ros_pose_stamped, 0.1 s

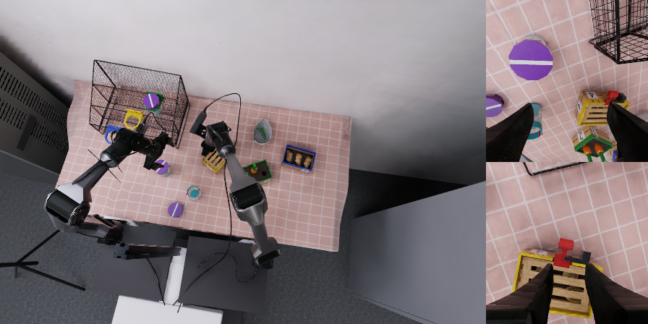R 391 -25 117, 14 22 -97, 95 -31 7, 32. L 299 125 166, 11 -25 -96, 93 -32 19, 77. Camera -6 -209 1212, 29 4 -96, 14 -99 1
right_pose: {position: {x: 0.3909, y: -0.0246, z: 0.1167}, orientation: {x: -0.801, y: -0.584, z: -0.123, w: 0.046}}
right_gripper: {position: 0.0320}
left_pose: {position: {x: 0.2990, y: 0.1254, z: 0.1665}, orientation: {x: 0.812, y: 0.567, z: -0.026, w: 0.137}}
left_gripper: {position: 0.0775}

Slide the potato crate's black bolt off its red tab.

right_pose: {position: {x: 0.3917, y: -0.0180, z: 0.1078}, orientation: {x: -0.839, y: -0.523, z: -0.132, w: 0.065}}
right_gripper: {position: 0.0303}
left_pose: {position: {x: 0.3025, y: 0.1288, z: 0.1725}, orientation: {x: 0.809, y: 0.571, z: -0.018, w: 0.139}}
left_gripper: {position: 0.0777}
